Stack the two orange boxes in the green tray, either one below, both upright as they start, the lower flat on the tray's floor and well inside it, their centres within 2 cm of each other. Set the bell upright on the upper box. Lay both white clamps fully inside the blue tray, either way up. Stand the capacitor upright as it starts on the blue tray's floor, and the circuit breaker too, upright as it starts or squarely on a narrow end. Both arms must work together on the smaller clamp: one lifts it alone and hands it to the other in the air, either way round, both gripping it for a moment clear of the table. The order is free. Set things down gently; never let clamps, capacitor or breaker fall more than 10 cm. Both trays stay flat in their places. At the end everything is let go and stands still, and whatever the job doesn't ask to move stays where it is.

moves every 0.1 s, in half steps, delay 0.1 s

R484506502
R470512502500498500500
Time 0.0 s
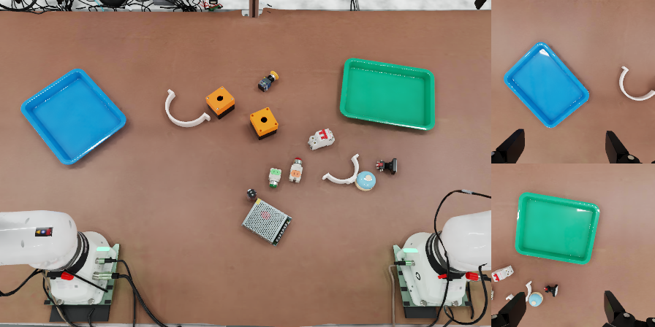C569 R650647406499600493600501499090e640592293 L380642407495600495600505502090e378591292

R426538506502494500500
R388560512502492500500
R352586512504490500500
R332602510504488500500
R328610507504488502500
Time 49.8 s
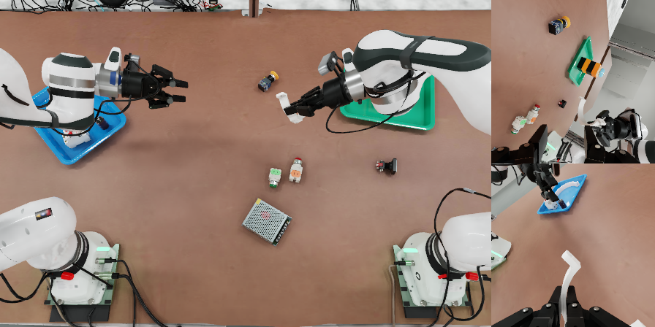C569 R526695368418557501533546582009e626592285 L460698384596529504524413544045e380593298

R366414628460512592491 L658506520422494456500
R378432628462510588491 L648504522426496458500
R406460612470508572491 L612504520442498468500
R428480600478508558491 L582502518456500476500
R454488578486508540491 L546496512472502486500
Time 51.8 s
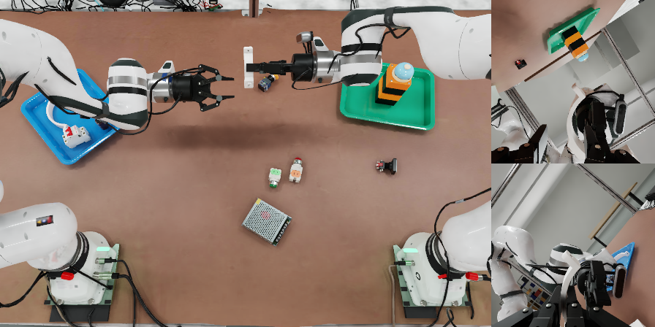C569 R501680391400499500499577564009e627607323 L492698388600500501499444583045e375608327

R504498494
R504498494
R504498494
R504498494
R504500494
R504502494
R504504496
R504504496
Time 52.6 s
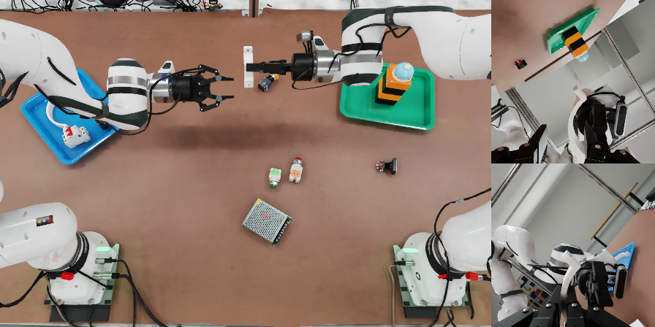C569 R501679390400499499499577564009e627607322 L492699387600500501499445583045e375608326

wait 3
R502500504
R502500504
L516498496
L530494494
L552494496
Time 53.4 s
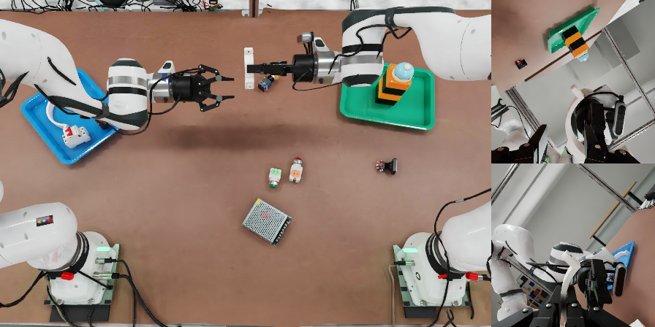C569 R501680390400500500500577564009e627607322 L492698387600500501499444583045e375608326

L570496500
L570502508
L564504514
L544508520498492498500
L528510524498492496500
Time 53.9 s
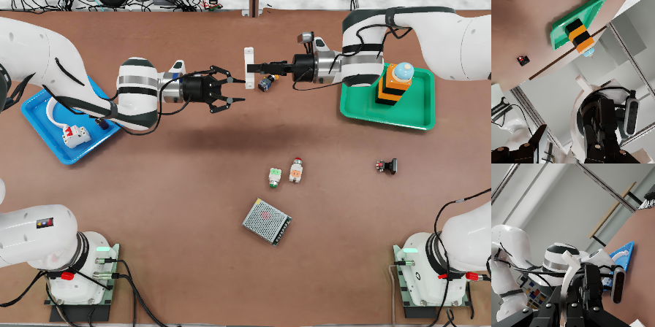C569 R501680390400500500500577564009e627607322 L501696384600502498503443582045e378608326

L518512524498492496500
L516514524498492496500
L516514524498492496500
L516512524498492496500
L516512520498494498460
